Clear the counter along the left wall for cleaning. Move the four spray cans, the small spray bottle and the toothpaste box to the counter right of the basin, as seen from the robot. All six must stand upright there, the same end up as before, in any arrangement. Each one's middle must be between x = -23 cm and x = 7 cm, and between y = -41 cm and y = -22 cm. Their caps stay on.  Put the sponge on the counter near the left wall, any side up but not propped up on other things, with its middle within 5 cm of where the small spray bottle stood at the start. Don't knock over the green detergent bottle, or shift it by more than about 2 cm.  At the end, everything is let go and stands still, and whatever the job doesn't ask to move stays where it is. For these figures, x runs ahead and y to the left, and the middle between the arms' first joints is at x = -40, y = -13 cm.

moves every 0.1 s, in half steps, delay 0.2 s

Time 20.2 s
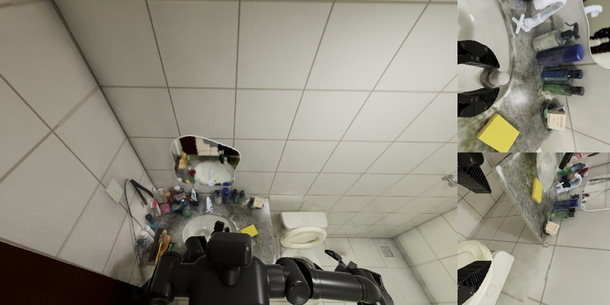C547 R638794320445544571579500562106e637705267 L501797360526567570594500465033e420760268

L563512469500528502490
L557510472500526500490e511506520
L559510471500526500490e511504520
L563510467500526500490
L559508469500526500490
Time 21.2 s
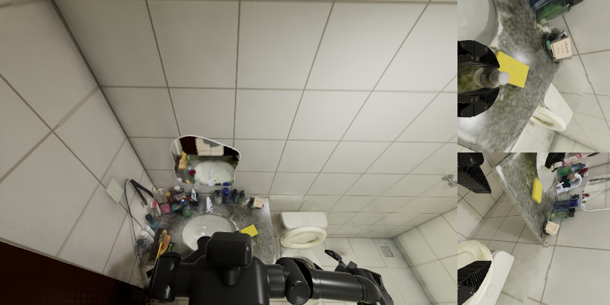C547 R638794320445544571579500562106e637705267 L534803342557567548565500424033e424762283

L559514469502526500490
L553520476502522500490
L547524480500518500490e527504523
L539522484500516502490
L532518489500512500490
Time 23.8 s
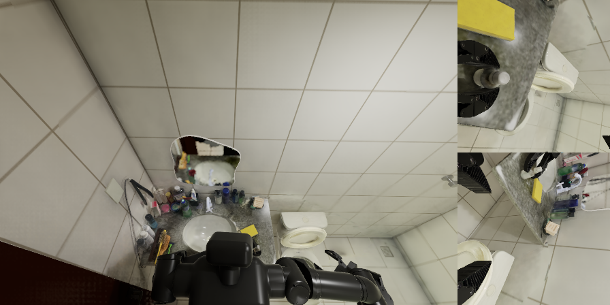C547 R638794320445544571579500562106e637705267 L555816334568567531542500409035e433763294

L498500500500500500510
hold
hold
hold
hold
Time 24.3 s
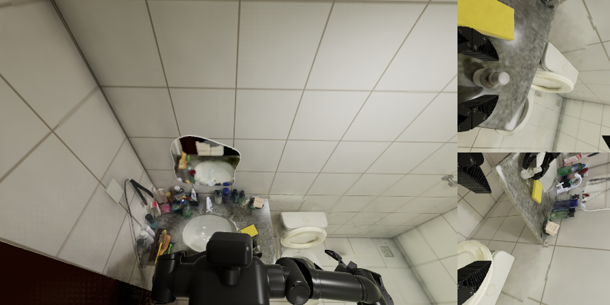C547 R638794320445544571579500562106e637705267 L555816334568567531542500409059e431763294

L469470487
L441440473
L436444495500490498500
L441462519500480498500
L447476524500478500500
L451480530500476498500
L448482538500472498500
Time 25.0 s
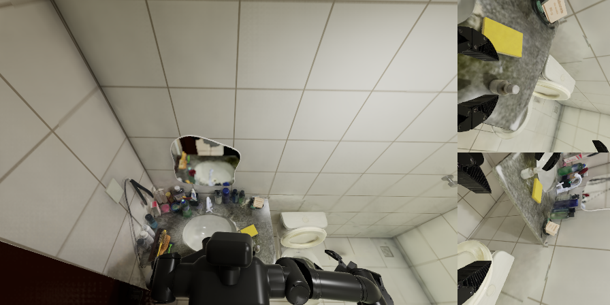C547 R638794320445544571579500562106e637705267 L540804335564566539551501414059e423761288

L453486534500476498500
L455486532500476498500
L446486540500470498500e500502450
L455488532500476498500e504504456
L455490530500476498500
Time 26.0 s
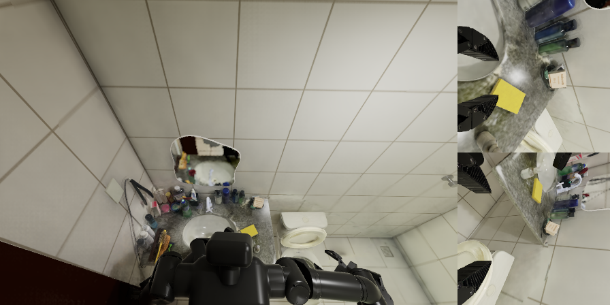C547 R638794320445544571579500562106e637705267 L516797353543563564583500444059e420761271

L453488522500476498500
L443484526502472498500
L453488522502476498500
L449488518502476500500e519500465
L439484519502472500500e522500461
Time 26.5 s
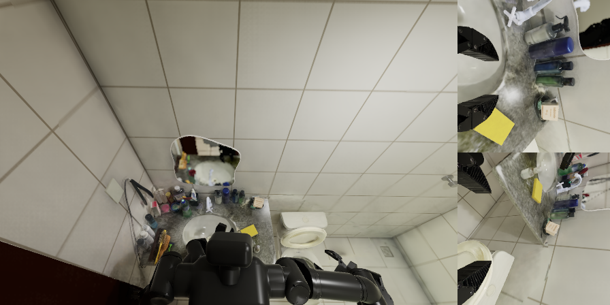C547 R638794320445544571579500562106e637705267 L502793361526561575595500467059e423761263

L447488514502476498500
L447488514502476498500
L434486513502472500500
L442486510502476500500
L442490508502476500500
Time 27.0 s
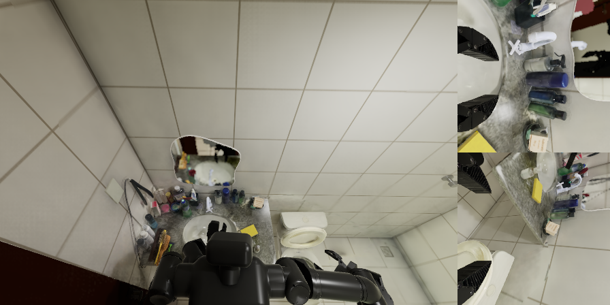C547 R638794320445544571579500562106e637705267 L488789365510559580599500488059e426760257

L432486511504472500500
L438488507502476500500
L438490505502476500500
L430488507502474500500
L434490505502476500500
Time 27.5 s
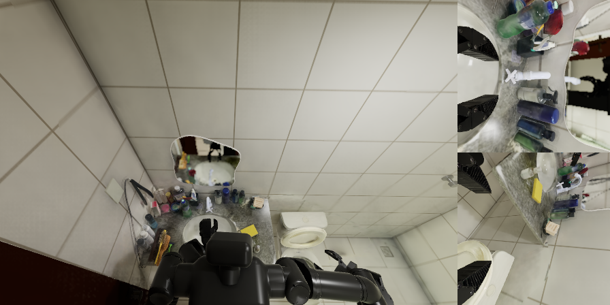C547 R638794320445544571579500562106e637705267 L471785368489557582599500513059e429760251

L434490505504474500500e494498496
L430492505502472500500e492498500
L434496507502476502500
L432492509504474502500
L428496505502472502500
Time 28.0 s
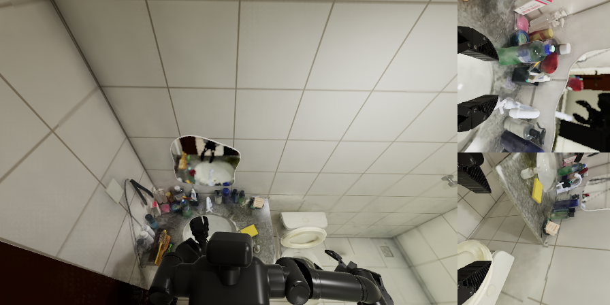C547 R638794320445544571579500562106e637705267 L454782370471554579594500535059e430759250

L438500503502476502500e500504508
L436500505502474502500e499504512
L430500505502472502500
L442500506502476500500
L440502505500474502500
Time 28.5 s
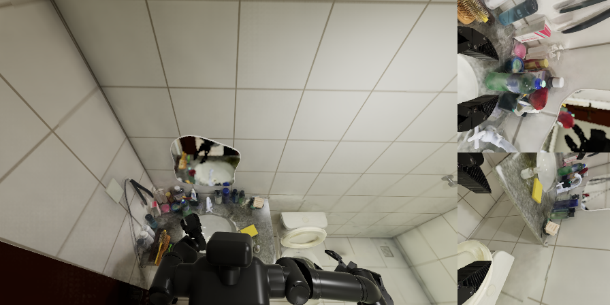C547 R638794320445544571579500562106e637705267 L436781371452552571582500557059e432761251

L432502505502470502500
L448502504502476502500
L446504502500476502500e505508526
L434506503502470500500e507510534
L448502504502476502500
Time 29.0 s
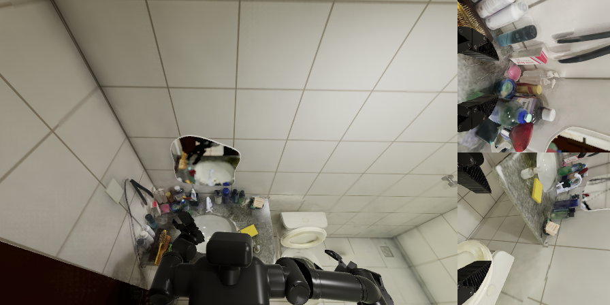C547 R638794320445544571579500562106e637705267 L423781372437550560569500572059e437763255

L450506502500476502500
L436508503500470502500
L450504502500476502500
L450506504502476500500
L442510502502474500500
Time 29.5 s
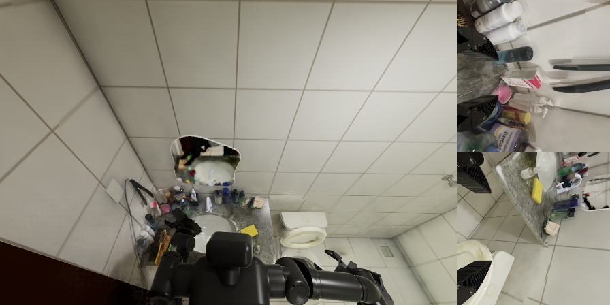C547 R638794320445544571579500562106e637705267 L407782373423548542548500588059e440765264

L446508500500476502500e500504536
L458510500500482502500
L466510503500488500500
L470510501498490500500
L476508501500492500500
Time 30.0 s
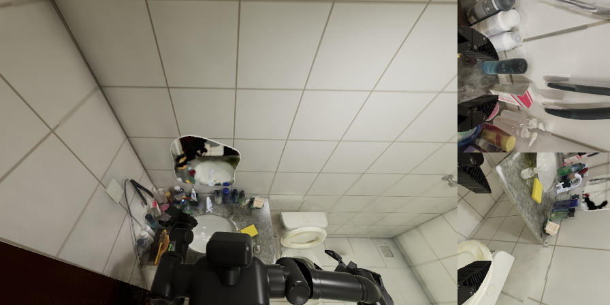C547 R638794320445544571579500562106e637705267 L395785373416547528532500595059e441766271

L480508499500494500500
L484506499500494500500
L488506501
L490506500500496500500
L488506499
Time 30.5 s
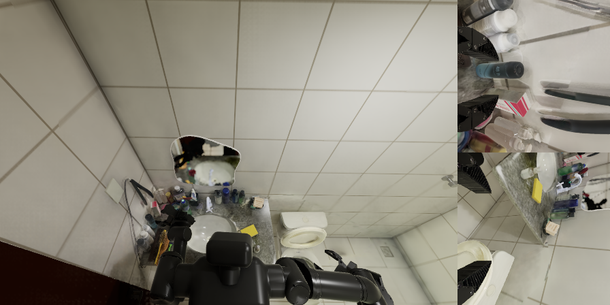C547 R638794320445544571579500562106e637705267 L391786373415547524527500596059e441766273

L488504499500496500500e488498507
L490504498498494500500e488498509
L496502500
hold
hold
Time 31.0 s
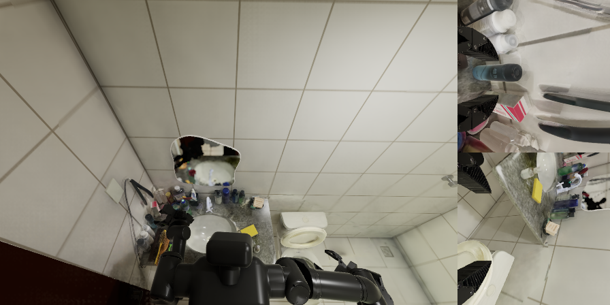C547 R638794320445544571579500562106e637705267 L388786373414547521523500597059e439766275

hold
L482516501500492500491
L464528500500484500491
L458532500500480498493
L460528500500480498500
L476516501500486500500
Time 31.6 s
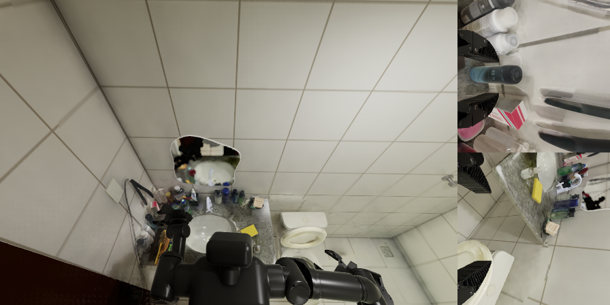C547 R638794320445544571579500562106e637705267 L383791373413547513514500599051e440766279

L480514501500494500500
L478516501500496500500
L474514497
L478510499
L482508499500496500500
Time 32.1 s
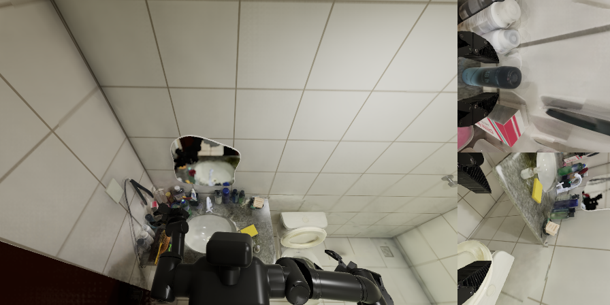C547 R638794320445544571579500562106e637705267 L377795373412547507507500600051e440766284

L486506501
L488504501e486498505
L488506499e484498501
L490506498
L492508500
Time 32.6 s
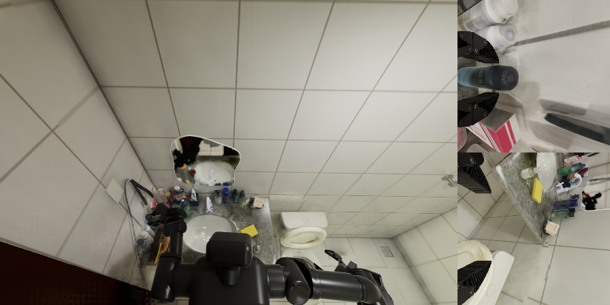C547 R638794320445544571579500562106e637705267 L372796374412547505505500600051e438766285

L492506498500498500500
L496502498
hold
hold
hold
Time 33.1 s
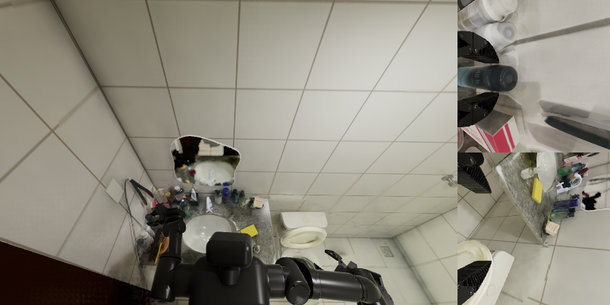C547 R638794320445544571579500562106e637705267 L371797374412547504505500600051e437765285

L500500500500500500460
L500500500500500500460
L500500500500500500460
L500500500500500500460
L500500500500500500460
L518474505500512500490
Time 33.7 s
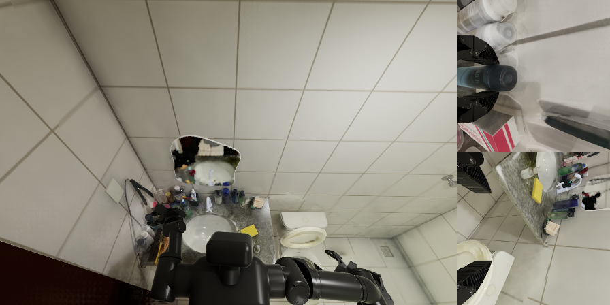C547 R638794320445544571579500562106e637705267 L371797374412547504505500600044e437765284

L534446511500526500490
L561430511502534500490
L580430509500536500490
L554460504500522502490
L516486499502508502490
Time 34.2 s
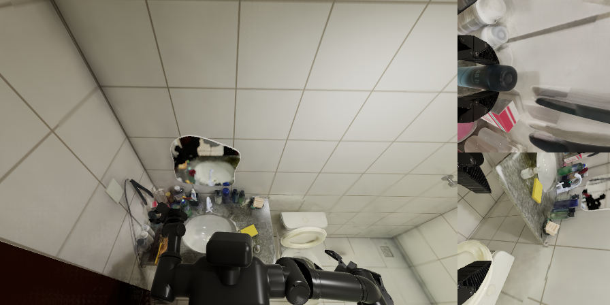C547 R638794320445544571579500562106e637705267 L381787376415548520523500597044e435765279

hold
Le508502502
Le508502502
hold
hold
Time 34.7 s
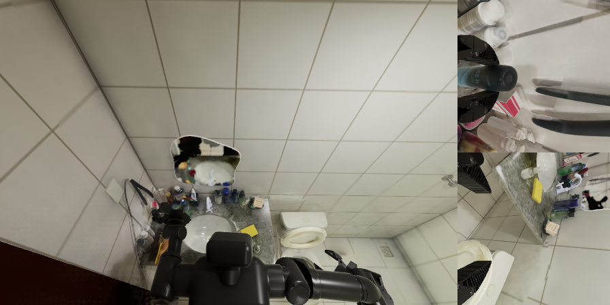C547 R638794320445544571579500562106e637705267 L385784376416547526530500596044e435765275

hold
L530496499500510500490
L560496497498522500490
L572498497498526500490
L570498495500526500490
L572496495500528500490
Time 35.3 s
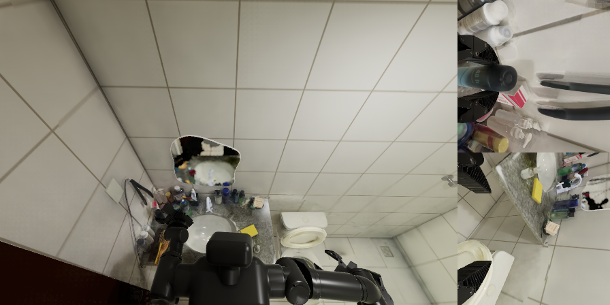C547 R638794320445544571579500562106e637705267 L395783375419547536541500591044e434765269

L570496493500526500490
L572496493500526500490e502494464
L574498495500526500490e503492466
L572500493500524500490
L572498493498526500490
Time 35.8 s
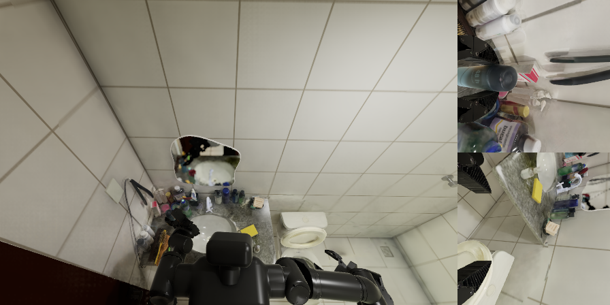C547 R638794320445544571579500562106e637705267 L411782375429547553559500581044e433763260

L574498493498528500490
L570496495500526500490
L570498493500526500490
L574496495500526500490
L572498493500524500490e495494486
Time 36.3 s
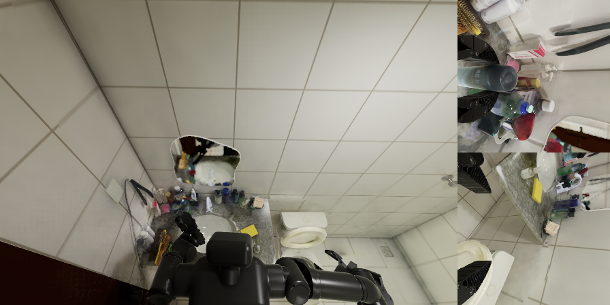C547 R638794320445544571579500562106e637705267 L429781373443547567576500565044e430761254

L572498495500526500490
L574500493500528500490
L570496493500526500490
L572498493500524500490
L574496495500526500490
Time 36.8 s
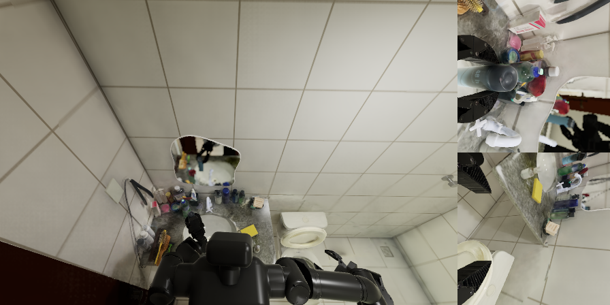C547 R638794320445544571579500562106e637705267 L447780372460547579589500545044e426759252

L574496495500526500490
L572494495500526500490
L574494495500526500490
L570494497502526500490e502504506
L572494497502526500490e504504508
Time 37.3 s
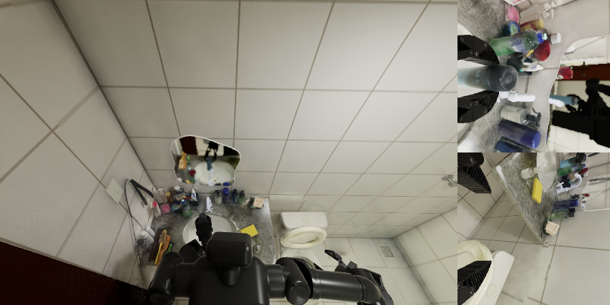C547 R638794320445544571579500562106e637705267 L466780370479548585597501523044e423758253

L572494493500524498490
L572492495500524498490
L570492495502526500490
L574492495502526500490
L570494495500524500490
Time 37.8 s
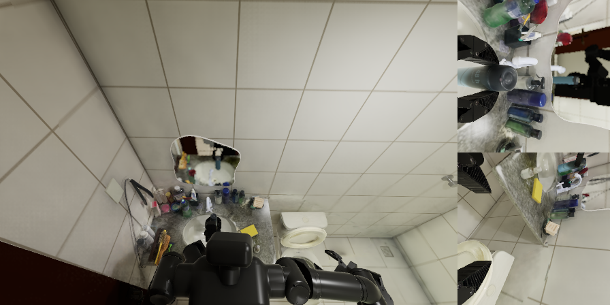C547 R638794320445544571579500562106e637705267 L486779368502547588600500498044e423760258

L572494495500524500490
L574496493502526500490
L572496491502524498490
L568500491500524500490e517510519
L572500491500524500490e521510523
